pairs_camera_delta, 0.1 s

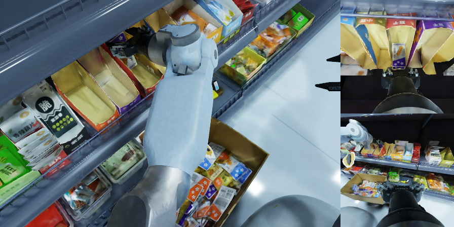R 407 -111 739, -68 -6 73, 53 -72 45, 103. L -148 -209 755, -66 -32 68, -69 62 -38, 70. Camera 1179, 0 -53 -85

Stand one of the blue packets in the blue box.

L: position x=-2 y=-9 z=-10 rotation rx=+0.1 ry=+0.0 rz=+0.1 grip=+1
